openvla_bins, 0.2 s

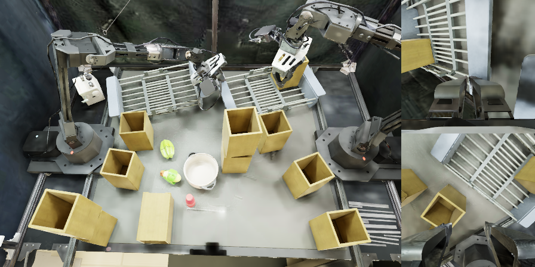R 253 -162 739, 4 49 87, 62 -69 37, 43. L 88 -211 957, 64 24 73, -74 44 51, 1. Camera 831, -3 -49 -87

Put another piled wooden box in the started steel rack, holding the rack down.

111 146 105 129 146 162 205 128 128 129 128 128 127 13
